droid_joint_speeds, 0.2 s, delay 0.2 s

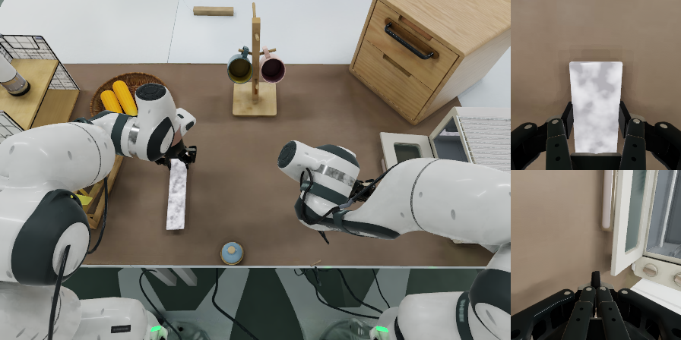R joints -8 -4 45 -141 -31 102 55, 341 -295 79, -3 -73 -68, 1 -68 73, 0. L joints 1 3 -16 -136 2 137 -18, 483 277 26, -2 0 -100, 5 -100 0, 52. Camera -42 42 949, 48 -1 -88, -1 -100 1

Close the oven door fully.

[-0.11, 0.02, -0.08, -0.20, -0.19, 0.25, 0.06, 1.00, 0.00, 0.00, 0.00, 0.00, 0.00, 0.00, 0.00, 0.86]
